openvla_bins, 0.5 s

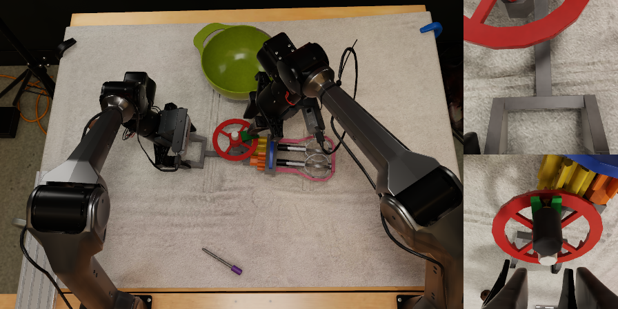R 41 -66 930, -43 41 80, 18 91 -37, 29. L -100 -16 1012, 56 36 74, -10 92 -38, 85. Camera 968, -7 -37 -93

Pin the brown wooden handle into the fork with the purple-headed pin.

127 157 121 162 112 71 74 93 105 125 127 102 123 218
